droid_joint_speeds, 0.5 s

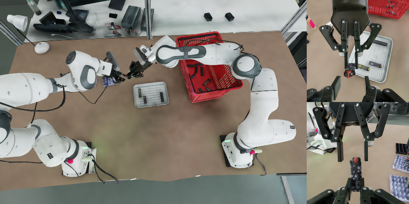R joints -1 66 67 -87 1 145 -79, 431 157 235, -35 79 -51, 92 40 -1, 19. L joints -52 -16 14 -150 -34 160 59, 407 198 267, 21 -49 -84, -91 -40 1, 46. Camera -175 15 1166, 41 -1 -91, -5 -100 -1

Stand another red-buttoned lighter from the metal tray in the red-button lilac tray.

[0.00, 0.00, 0.00, 0.00, 0.00, 0.00, 0.00, 1.00, 0.03, 0.01, -0.03, 0.00, -0.01, 0.00, 0.00, 0.47]
